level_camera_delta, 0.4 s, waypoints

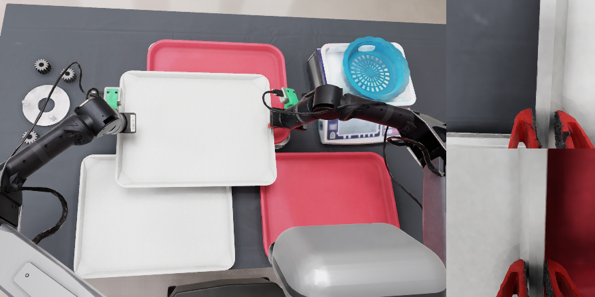R 259 874 324, -27 96 9, 96 27 3, 8. L -177 875 308, -1 96 28, 100 -1 4, 10. Camera 1010, 12 95 28, 99 -13 0

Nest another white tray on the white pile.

R432505354500499500492 L432504351500499501490
